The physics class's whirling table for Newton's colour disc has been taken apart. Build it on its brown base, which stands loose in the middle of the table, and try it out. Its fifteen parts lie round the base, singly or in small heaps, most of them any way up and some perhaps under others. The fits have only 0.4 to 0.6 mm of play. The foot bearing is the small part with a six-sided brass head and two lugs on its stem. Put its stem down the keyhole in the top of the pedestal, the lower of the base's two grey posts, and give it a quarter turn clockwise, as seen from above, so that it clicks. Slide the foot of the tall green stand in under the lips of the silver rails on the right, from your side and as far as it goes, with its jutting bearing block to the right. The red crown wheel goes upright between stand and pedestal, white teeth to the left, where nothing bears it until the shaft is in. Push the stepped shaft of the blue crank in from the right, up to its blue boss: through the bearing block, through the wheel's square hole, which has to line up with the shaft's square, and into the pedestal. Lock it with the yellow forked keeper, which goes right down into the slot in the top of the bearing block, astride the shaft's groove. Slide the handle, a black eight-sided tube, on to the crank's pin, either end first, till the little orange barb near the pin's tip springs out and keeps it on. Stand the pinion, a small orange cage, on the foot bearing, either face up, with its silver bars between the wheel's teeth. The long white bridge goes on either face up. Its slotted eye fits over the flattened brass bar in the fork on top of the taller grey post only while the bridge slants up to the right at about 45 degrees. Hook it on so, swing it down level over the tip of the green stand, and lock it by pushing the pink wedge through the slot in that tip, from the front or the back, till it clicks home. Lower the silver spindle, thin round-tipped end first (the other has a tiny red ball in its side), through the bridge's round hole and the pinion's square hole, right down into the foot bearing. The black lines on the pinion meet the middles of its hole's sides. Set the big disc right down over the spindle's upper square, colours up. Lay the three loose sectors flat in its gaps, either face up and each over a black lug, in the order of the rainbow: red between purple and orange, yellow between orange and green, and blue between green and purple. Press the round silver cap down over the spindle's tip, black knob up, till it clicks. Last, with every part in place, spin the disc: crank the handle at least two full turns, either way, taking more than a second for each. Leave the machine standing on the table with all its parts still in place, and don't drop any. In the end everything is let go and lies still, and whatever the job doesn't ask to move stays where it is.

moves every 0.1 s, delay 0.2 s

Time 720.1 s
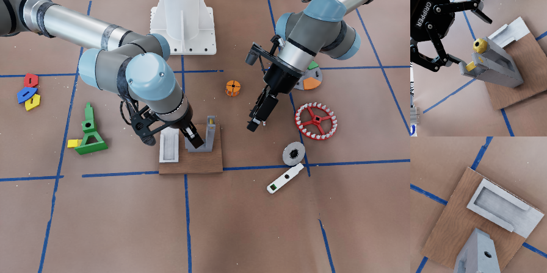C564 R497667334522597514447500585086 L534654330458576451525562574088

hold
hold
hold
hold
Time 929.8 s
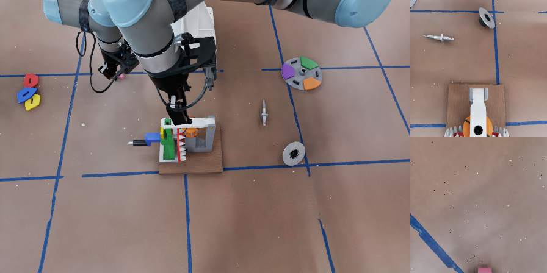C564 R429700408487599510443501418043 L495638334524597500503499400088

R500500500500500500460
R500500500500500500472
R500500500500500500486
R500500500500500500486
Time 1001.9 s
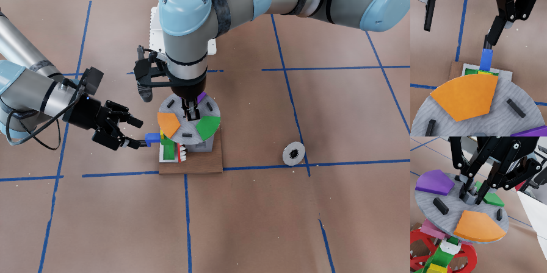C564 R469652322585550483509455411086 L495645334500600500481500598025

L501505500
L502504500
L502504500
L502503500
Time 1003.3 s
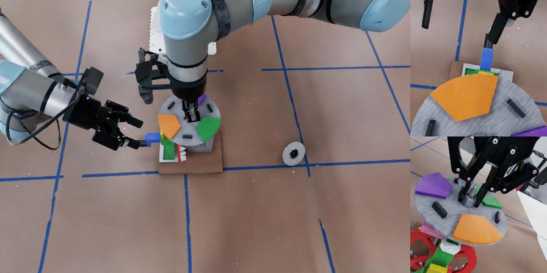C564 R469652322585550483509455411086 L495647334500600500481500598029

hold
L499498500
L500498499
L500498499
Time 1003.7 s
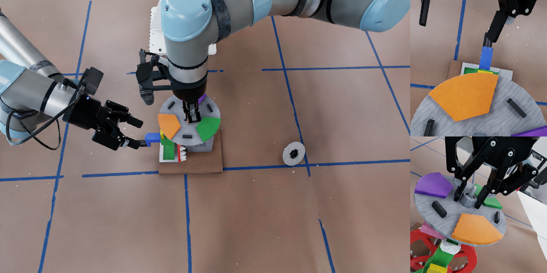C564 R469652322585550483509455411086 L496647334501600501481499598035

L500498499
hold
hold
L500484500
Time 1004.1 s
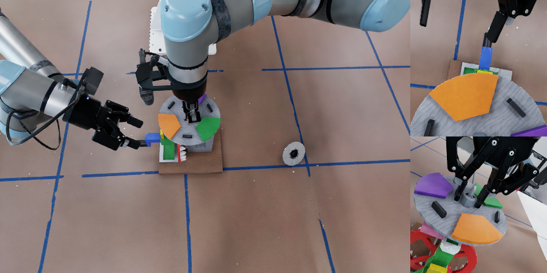C564 R469652322585550483509455411086 L496647334501600501481499598035

L499469499
L499450500499500500540
L499436500499500500540
L499447500499500500540
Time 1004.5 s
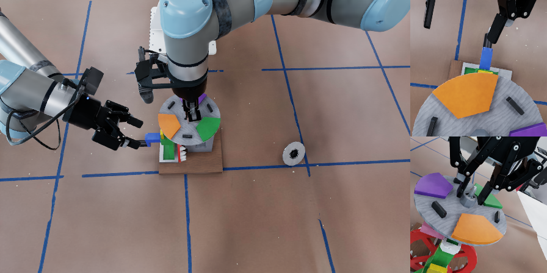C564 R469652322585550483509455411086 L496641333501600501481500598035

L500462501499500500540
L500478501500500500540
L500489501500500500525
L500495501500500500513
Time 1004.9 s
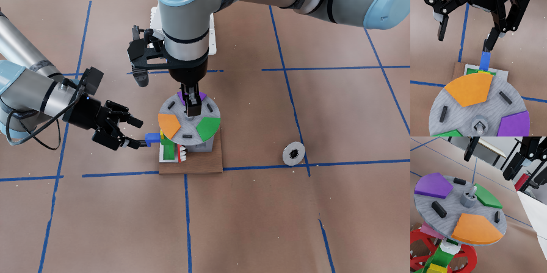C564 R469652322585550483509455411086 L495631333501600500481500598075

L500497501500500500513
hold
hold
hold
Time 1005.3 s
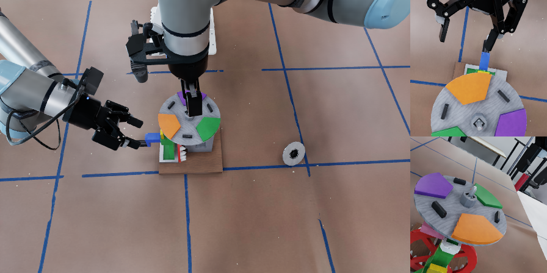C564 R469652322585550483509455411086 L496629334501600500481500598087

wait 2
R496503500502502501500
R484511501508505503500
R467522504517511505500
R446534507527518508500
R425545512536526511500
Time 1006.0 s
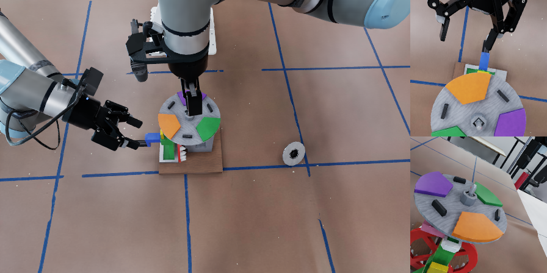C564 R467653322584552483507458409086 L496629334501600500481500598088

R407552518543533513500
R394555524547540515500
R385554530549545516500
R383549536549547516500
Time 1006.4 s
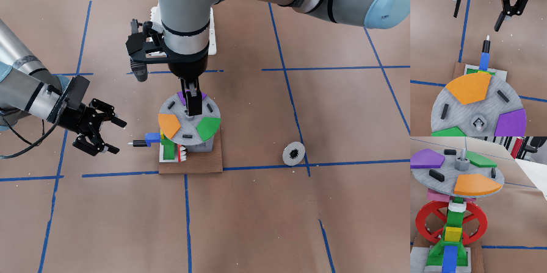C564 R448664325574565483489488401086 L495629334501600500481500598088

R387543539546547515500
R397535540541545514500
R413527536534539512500
R435518528525530509500
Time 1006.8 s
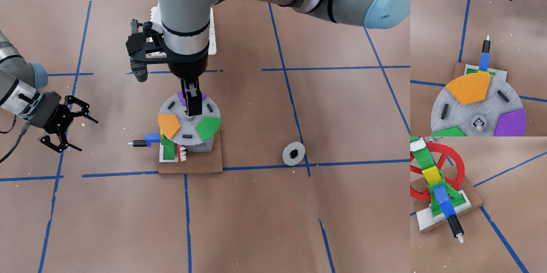C564 R418677334556582488448524418086 L495629334501600500481500598088

R458511519516520506500
R476506511509511504500
R488502506505506502500
R494501503502503501500
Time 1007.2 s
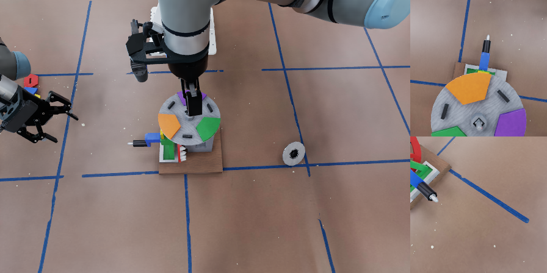C564 R406681339549587491432532434086 L496629334501600500481500598088

R498500501
hold
hold
hold
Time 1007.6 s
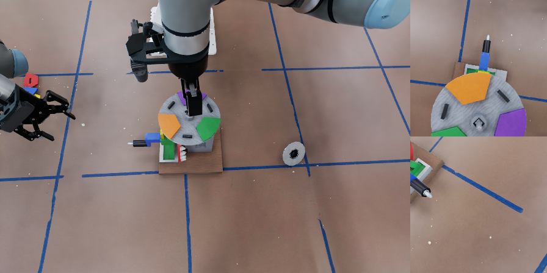C564 R405681340548587492430533437086 L496629334501600500481500598088

hold
R496501503502502501500
R484504509506507502500
R467507518513516505500
R447509530520527508500
R428510542526538512500
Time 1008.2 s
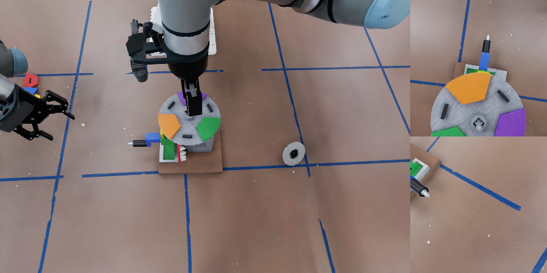C564 R402681341547588492427533440086 L496629334501600500481500598088

R414509554531547515500
R404506565534554518500
R401501573536559519500
R403496577535561520500
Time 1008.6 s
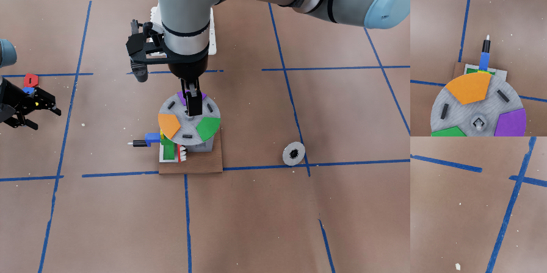C564 R381684353534594501407533482086 L496629334501600500481500598088

R410491577532560520500
R421488572528555520500
R435487563523547517500
R453489548517535514500
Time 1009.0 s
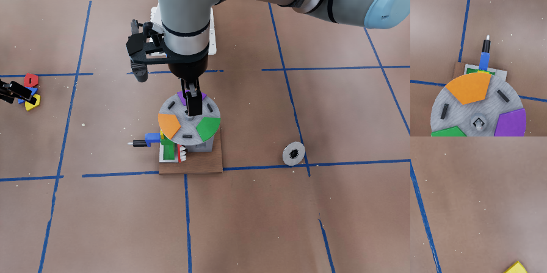C564 R361683369522597512406517531086 L496629334501600500481500598088

R470492532511523509500
R483495518506513505500
R491497509503507503500
R496499504502503501500
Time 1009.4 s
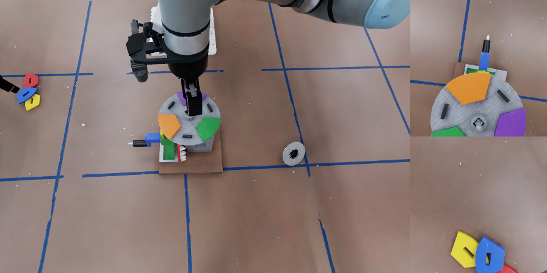C564 R350681380516597520418502557086 L496629334501600500481500598088

R498499502
hold
hold
hold
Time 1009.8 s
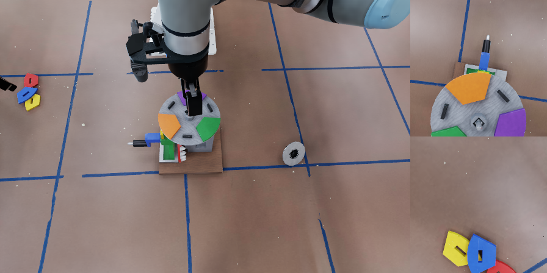C564 R349680381515597521419500559086 L496629334501600500481500598088

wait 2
R502513501
R506540506
R511565513
R513571516
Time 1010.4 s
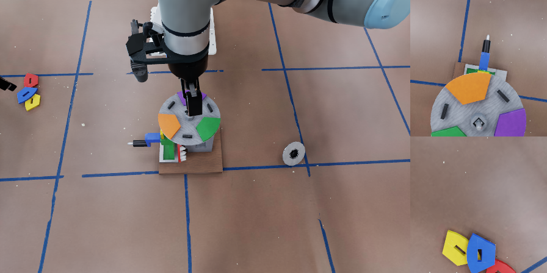C564 R349682381516596521419500559086 L496629334501600500481500598088

R511557514
R508538510
R505521506
R502511503
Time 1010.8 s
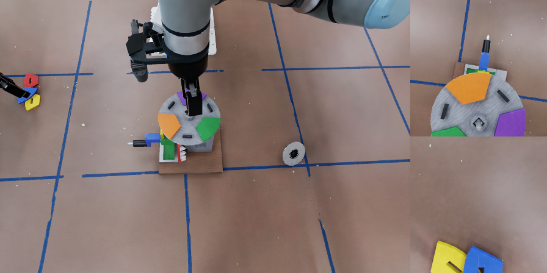C564 R352697384516596521419500559086 L496629334501600500481500598088

R501504501
hold
R500497499
R499496499
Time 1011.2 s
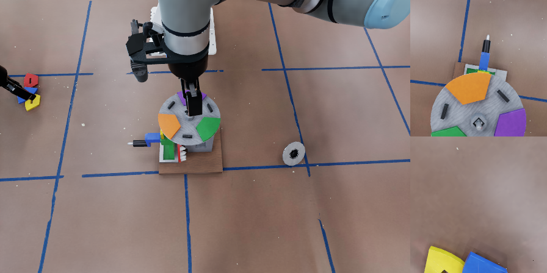C564 R353700385516596521419500559086 L496629334501600500481500598088

R499496499
R499496499
R499497499
hold
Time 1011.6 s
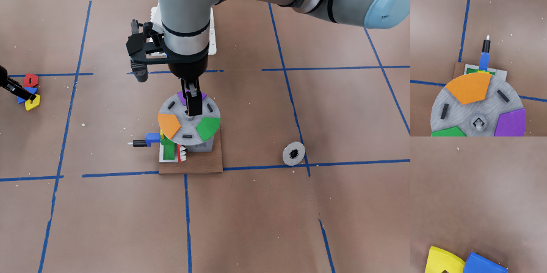C564 R353700385516596521419500559086 L496629334501600500481500598088

hold
hold
hold
hold
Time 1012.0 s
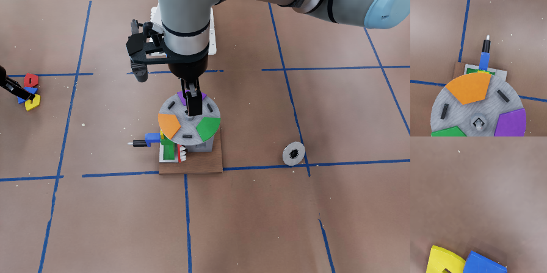C564 R352699385516596521419500559086 L496629334501600500481500598088

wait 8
R501500500499500500460
R501500500499500500460
R500500500499500500460
hold
R500500501500500500460
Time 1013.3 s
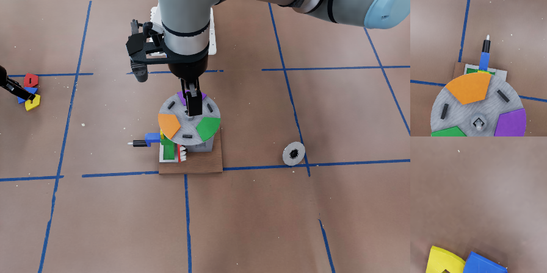C564 R353700385516597521419500559076 L496629334501600500481500598088

R500500501500500500460
R500500500500500500460
R500500500500500500460
R500500500500500500460
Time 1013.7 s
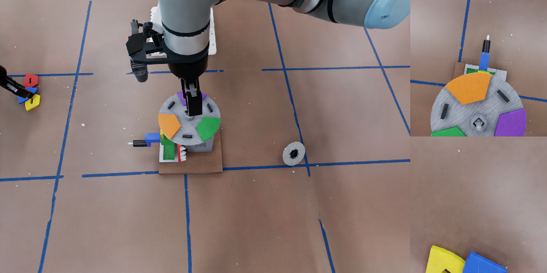C564 R353699385516597520419501559047 L496629334501600500481500598088

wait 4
R500497500
R500494500
R500487500
R499481500
R499471500
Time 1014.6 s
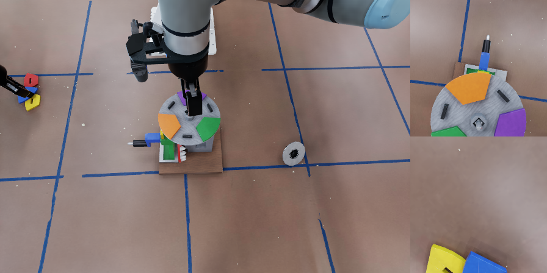C564 R353699385516597520419501559047 L496629334501600500481500598088

R499462500
R499468500
R499477500
R499486500
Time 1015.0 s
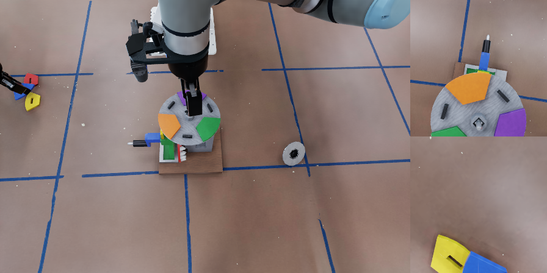C564 R353692385516597520419501559047 L496629334501600500481500598088

R500493500
R500497499
hold
hold
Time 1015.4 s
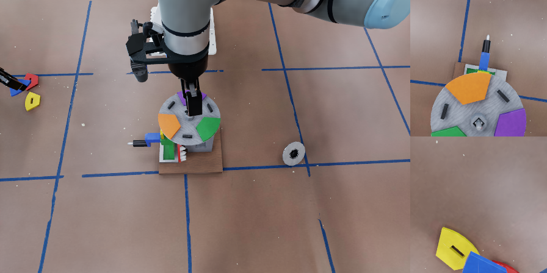C564 R353688385516597520419501559047 L496629334501600500481500598088

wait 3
L506504499500498500500
L523515497500494500500
L549530494500486500500
L581545493500478499500
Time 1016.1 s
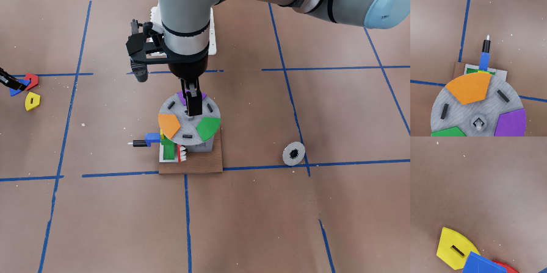C564 R353688385516597520419501559047 L496630334501600500480500598088

L612557495500470499500
L596547497500474499500
L614550503500469499500
L629549511500465498500
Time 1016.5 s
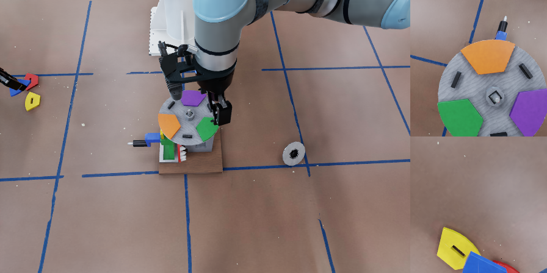C564 R353688385516597520419501559047 L516641332501600500462500593088

L606538511500472499500
L620537519500468498500
L627533527500466498500
L601525523500472499500
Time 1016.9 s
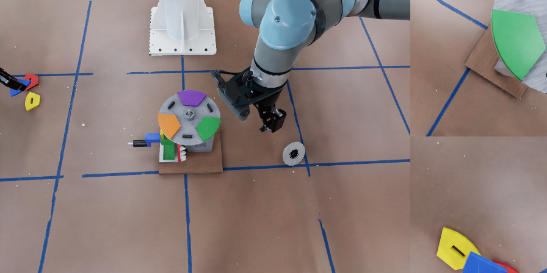C564 R353688385516597520419501559047 L543652335502600501440501580088

L605522530500470499500
L599517533499471499500
L592513534499473499500
L575508529499478499500
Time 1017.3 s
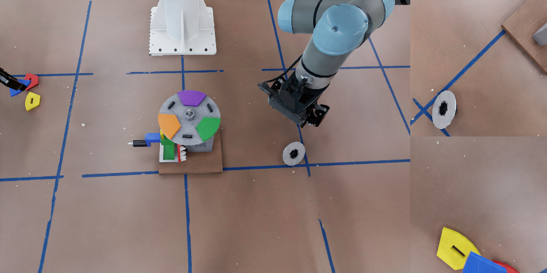C564 R353688385516597520419501559047 L569658341503600501422502562088

L551504521500485500500
L531502513500491500500
L516501507500495500500
L508500503
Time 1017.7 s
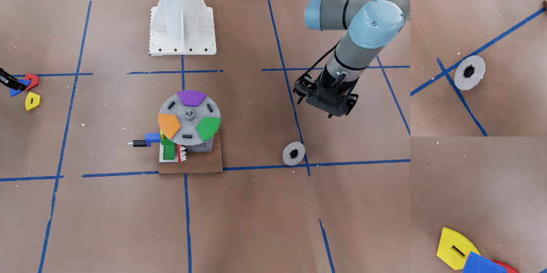C564 R353688385516597520419501559047 L586660348504600502412503548088

L504500501
L502499500
hold
hold
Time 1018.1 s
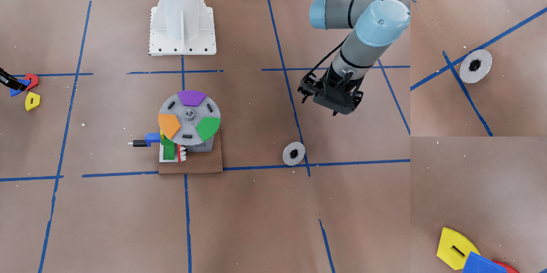C564 R353688385516597520419501559047 L588660349504600502411503546088

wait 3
R499494498
R496478493
R493458488500499501490
R491439485
R490431486
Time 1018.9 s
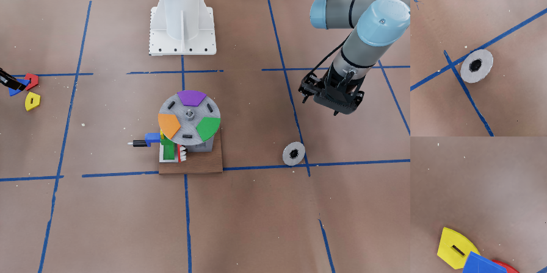C564 R352684384515597520419500559047 L588660349504600501411503546088

R491438489
R494455494
R496472497
R498485499
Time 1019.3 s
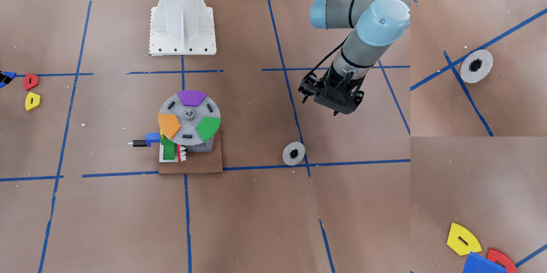C564 R350670381514597521419500558047 L588660349504600501411503546088

R499493499
R500496500
R500498500
hold
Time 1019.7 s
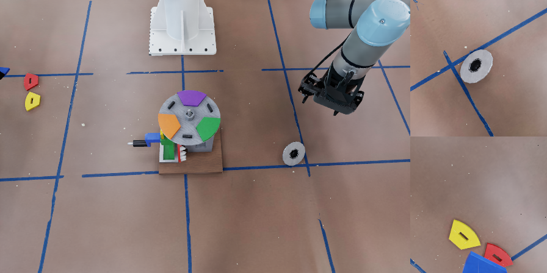C564 R349667380514597521419500558047 L588660349504600501411503546088

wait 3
R501502498
R506504492500499500490
R513507483500497500490
R522512472500494500490
R532515461499491501490
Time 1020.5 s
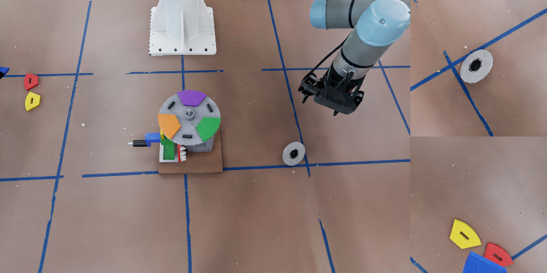C564 R351667379515597521418500558047 L588660349504600501411503546088

R544518450499488501490
R557518440499485501490
R571517432499483501490
R585514426499481501490
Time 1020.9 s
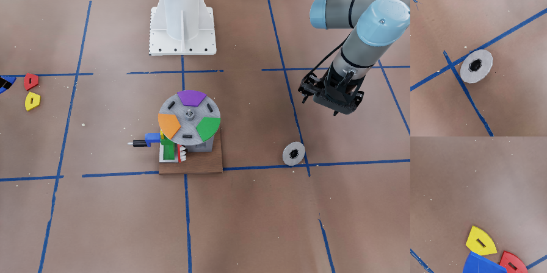C564 R358670370513597521414500551047 L588660349504600501411503546088

R600509423499479500490
R581505441499483500490
R591498442499482500490
R603491443500481501490
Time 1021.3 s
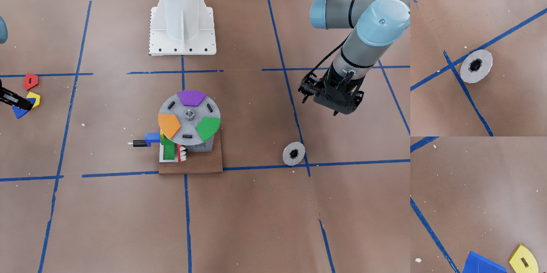C564 R379673352509597522407500537047 L588660349504600501411503546088

R622481441500478501490
R600483454500482501490
R612473457500480500490
R622463463500479500490
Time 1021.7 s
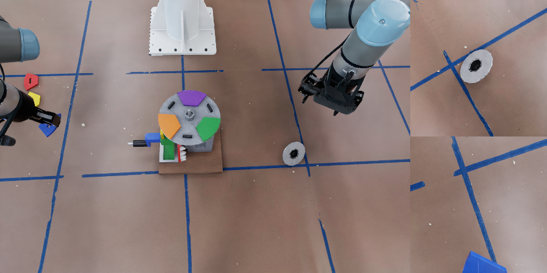C564 R406670337504597523402500520047 L588660349504600501411503546088

R598468472500483500490
R611456476500482500490
R620445482500480500490
R597454488500484500490
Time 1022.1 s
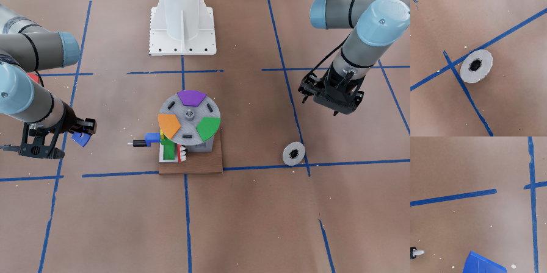C564 R429663330501597523400500506047 L588660349504600501411503546088

R607442493501482500490
R612431500501481501490
R589443502501485501490
R596432508501483501490
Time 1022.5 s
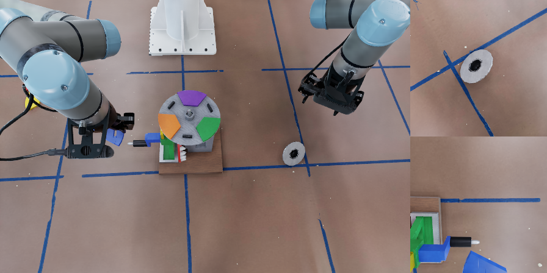C564 R455651327498597523400500492047 L588660349504600501411503546088

R596424515501482500490
R600415521501481500490
R578431519501485500490
R574428523501486500490
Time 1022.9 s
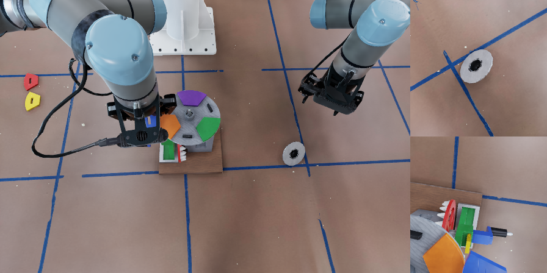C564 R481631330494597523403500475047 L588660349504600501411503546088

R567429526501486500490
R563428528501487500490
R557432528501487500490
R546441525501489500490
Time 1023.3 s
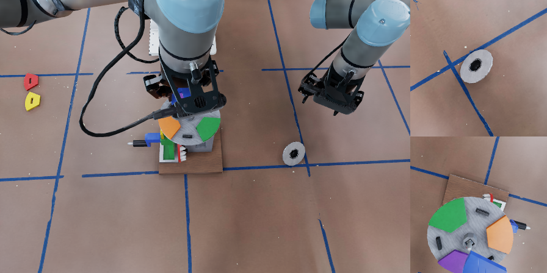C564 R496616334491597523406500466047 L588660349504600501411503546088

R533456520501492500490
R521472514501495500490
R513484509
R507492505
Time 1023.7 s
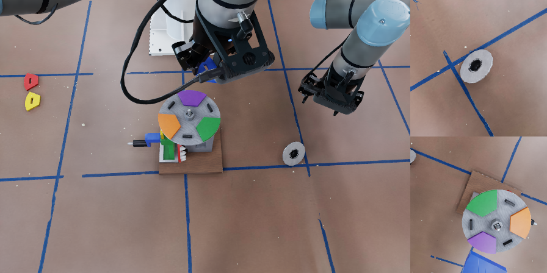C564 R506603340490597523409500458047 L588660349504600501411503546088

R504496503
R503498502
R502499502
R502500501
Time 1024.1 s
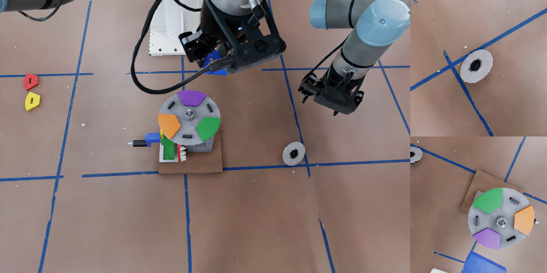C564 R507601341489597523410500457047 L588660349504600501411503546088

hold
hold
hold
hold
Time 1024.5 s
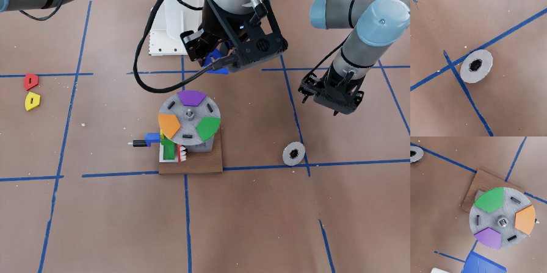C564 R508601341489597523410501457047 L588660349504600501411503546088

hold
R501511499
R502540497
R503578497
R502612498
R500626502
R499601503
R497582505
